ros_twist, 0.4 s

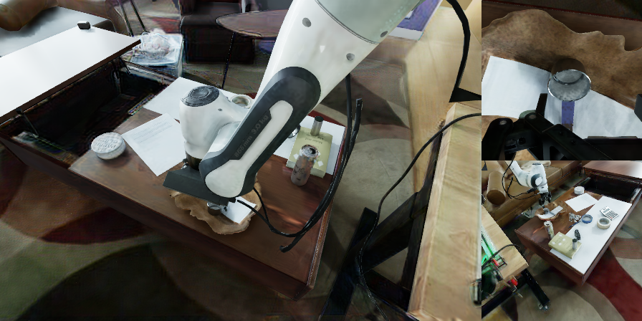R 599 254 84, 1 1 -100, 95 30 1, 87. Camera 331 504 673, 36 -54 -76, -81 -59 4

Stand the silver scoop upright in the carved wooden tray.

twist: {linear: {x: 0.000, y: 0.001, z: 0.064}, angular: {x: 0.00, y: 0.00, z: 0.00}}
gripper: {position: 0.088}
